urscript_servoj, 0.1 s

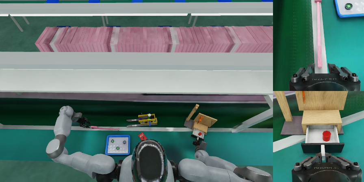R joints 1 -7 -98 120 94 20 37, 310 -500 40, 63 -28 -72, -41 -91 0, 9. L joints 20 -17 32 -58 -15 -22 81, 414 523 69, -2 -41 -91, -100 5 0, 33. Camera -81 37 1383, 57 3 -82, 2 -100 -2
servoj([0.0088, -0.1249, -1.7130, 2.0917, 1.6457, 0.3412, 0.6458]) # right
rq_move(232) # right
servoj([0.3504, -0.2923, 0.5576, -1.0120, -0.2683, -0.3881, 1.4164]) # left
rq_move(172) # left

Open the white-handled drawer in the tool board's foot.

servoj([0.0017, -0.1331, -1.7205, 2.1043, 1.6310, 0.3539, 0.6489]) # right
rq_move(255) # right
rq_move(169) # left
